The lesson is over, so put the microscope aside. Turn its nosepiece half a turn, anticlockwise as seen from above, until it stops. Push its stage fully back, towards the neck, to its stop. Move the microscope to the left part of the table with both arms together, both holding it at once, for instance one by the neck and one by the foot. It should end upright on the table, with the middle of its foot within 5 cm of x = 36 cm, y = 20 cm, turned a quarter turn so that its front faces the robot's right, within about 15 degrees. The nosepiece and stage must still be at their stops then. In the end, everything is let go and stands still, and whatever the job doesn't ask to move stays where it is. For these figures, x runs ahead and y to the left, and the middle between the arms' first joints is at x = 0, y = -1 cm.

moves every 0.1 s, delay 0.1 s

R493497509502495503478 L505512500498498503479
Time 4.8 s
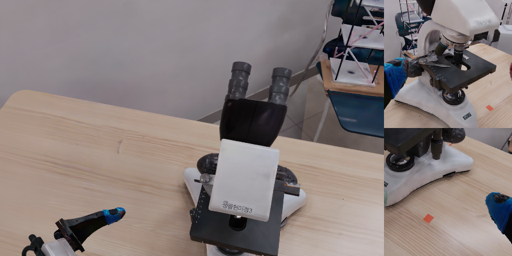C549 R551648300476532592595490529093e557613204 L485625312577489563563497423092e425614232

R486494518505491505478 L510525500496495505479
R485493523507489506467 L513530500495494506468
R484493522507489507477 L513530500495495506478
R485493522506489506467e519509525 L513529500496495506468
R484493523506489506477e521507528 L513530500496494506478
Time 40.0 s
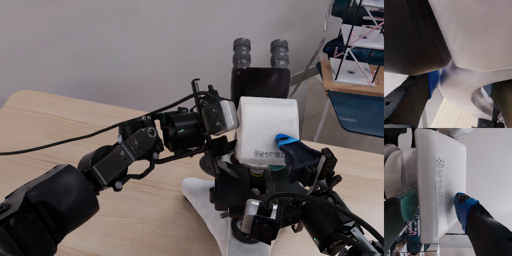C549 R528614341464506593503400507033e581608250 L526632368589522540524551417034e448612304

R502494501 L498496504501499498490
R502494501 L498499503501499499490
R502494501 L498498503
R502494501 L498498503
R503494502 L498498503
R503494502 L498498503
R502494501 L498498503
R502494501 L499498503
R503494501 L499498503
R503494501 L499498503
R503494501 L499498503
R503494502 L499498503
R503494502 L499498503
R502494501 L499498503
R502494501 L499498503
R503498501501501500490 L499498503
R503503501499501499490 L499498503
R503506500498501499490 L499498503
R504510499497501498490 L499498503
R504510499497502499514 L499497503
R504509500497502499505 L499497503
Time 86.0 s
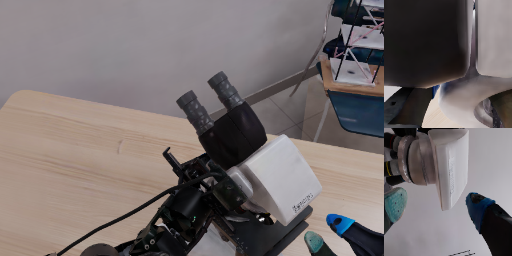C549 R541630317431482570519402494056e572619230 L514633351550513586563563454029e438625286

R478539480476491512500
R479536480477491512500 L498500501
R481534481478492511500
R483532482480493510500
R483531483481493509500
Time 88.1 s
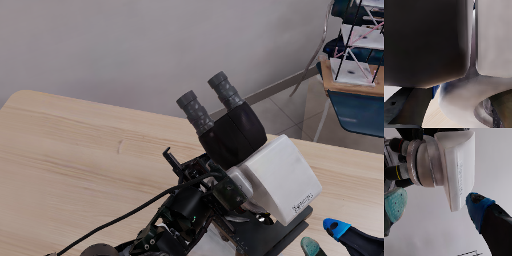C549 R540631316431482570520402495056e572619230 L514633351550513586563563454029e438625286

R484529485482494509500 L498500501
R485529484481494509500
R484530484481493509500 L498500501
R484530485481493509500
R484530485481493509500
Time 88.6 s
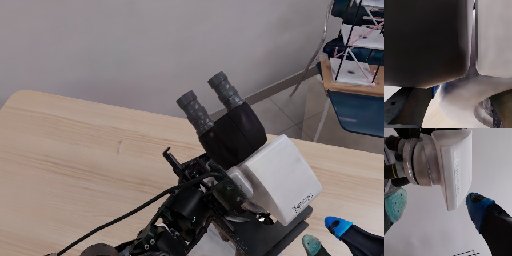C549 R541630317432481570520402493056e572619230 L514633351550513586563563454029e438625286

R484530485481494509500
R484530485481494509500 L498500501
R484530485482493508500 L498500501
R484529485482493508500 L498500501
R485529485482494508500
R486528486482494508500
R485528486482494508500
R485529486482494508500 L498500501
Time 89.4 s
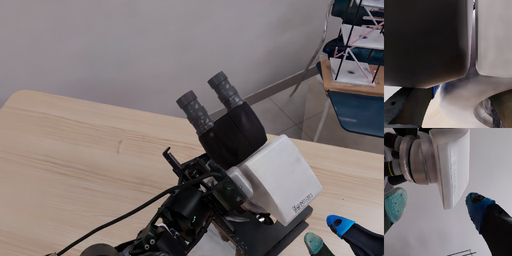C549 R542629317432481571519402491056e572619230 L514633351550513586563563454029e438625286

R485529486482494508500
R485530486482494508500
R485529486482494508500
R485529486482494508500
R485529486482493508500 L498500501
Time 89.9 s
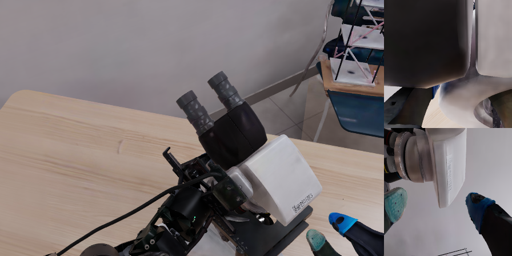C549 R542628317433480571517402488056e572619230 L514633351550513586563563454029e438625286

R485531486482493508500
R485532486481493509500 L498500501
R484532486480493509500
R484532486480493509500
R484532486481493509500
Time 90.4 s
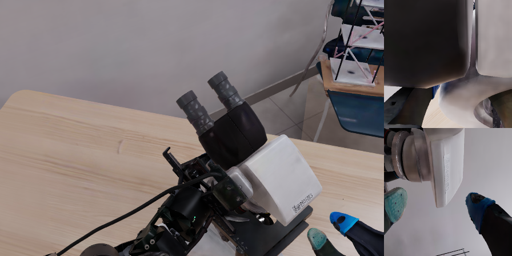C549 R542627317432479571517402487056e572619230 L514633351550513586563563454029e438625286

R484532486481494509500 L498500501
R484532486480494509500 L498500501
R484532486480493509500
R484532486481493509500
R484532486480493509500
R483533486480493509500
R483533485480493509500 L498500501
R484533485480493509500 L498500501
R500500500500500500500 L498500501
hold
R494514496490497506500 L498500501
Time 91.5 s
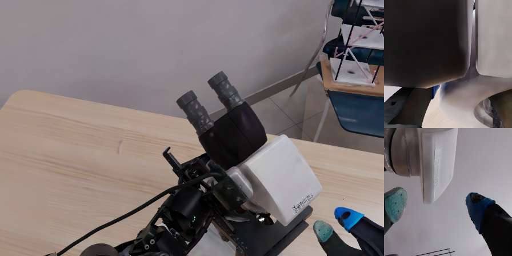C549 R546619320435471571508405469056e572619231 L514633350550513586563563454029e438625286

R485534490480493509500 L498500501
R484536490480493509500
R484535490480493508500 L498500501
R481539490478492509500 L498500501
R477542490476492510500
R475544490474491511500
